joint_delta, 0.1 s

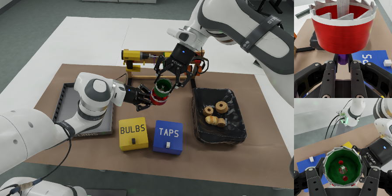R joints -20 12 53 -79 30 78 -119, 394 -14 421, -49 43 -75, 44 87 21, 66. L joints -9 -20 -23 -139 -85 129 120, 423 17 277, 13 -87 -48, -98 -5 -18, 22. Camera 17 7 866, 58 7 -81, 10 -100 -1

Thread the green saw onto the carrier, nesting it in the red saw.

R503505502501502499501460 L500500500500500500500478
